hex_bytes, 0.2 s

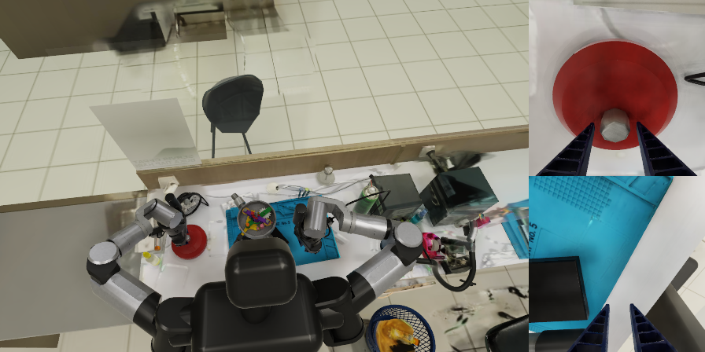R 127 1152 348, 0 100 0, 59 0 -81, 23. L -375 1262 429, 0 100 0, -13 0 99, 46. Camera 1323, -2 86 51, 100 2 0

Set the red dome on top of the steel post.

800800800800800800C7E7FD8027FB800800800FB2
